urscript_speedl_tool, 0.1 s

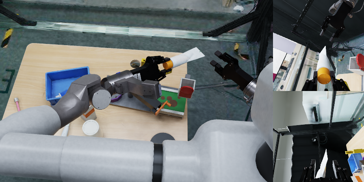R 275 796 577, -68 0 74, -9 99 -8, 40. L 98 767 531, 84 21 50, 16 79 -59, 28. Camera 1115, 0 87 49, 100 0 0

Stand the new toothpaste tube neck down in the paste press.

speedl(in_tool([-0.020, -0.013, 0.005, 0.09, -0.05, 0.15]), a=5) # right
rq_move(111) # right
speedl(in_tool([0.018, -0.010, 0.029, 0.15, 0.09, 0.05]), a=5) # left
rq_move(255) # left
